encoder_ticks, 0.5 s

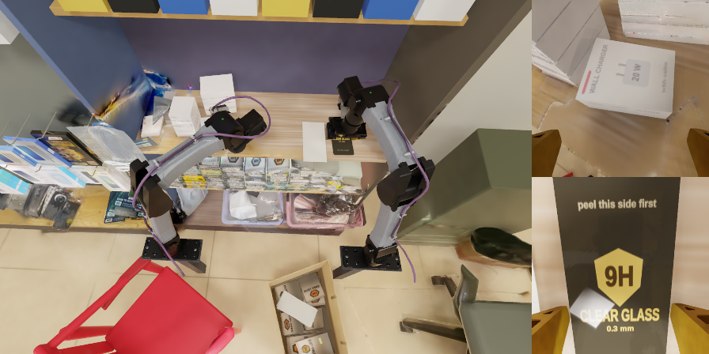R joints 20 111 117 -85 3 16, 376 -237 713, 20 1 -98, 5 -100 0, 71. L joints -47 103 105 -83 -48 -66, 332 189 755, 61 44 -66, 46 -88 -15, 90. Camera -187 8 1464, 46 2 -89, 5 -100 0
2271,3312,3383,1077,2087,2235,71,1515,3221,3240,1108,1497,1294,90

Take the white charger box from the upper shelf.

2271,3351,3517,975,2091,2241,66,1515,3221,3240,1108,1497,1294,90
